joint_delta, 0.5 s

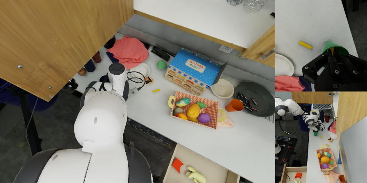R joints 20 24 16 -123 -2 149 -34, 464 359 246, -2 9 -100, -94 32 5, 12. Camera 279 62 1053, 31 24 -92, 61 -79 0

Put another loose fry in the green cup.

R504489498490497510510512
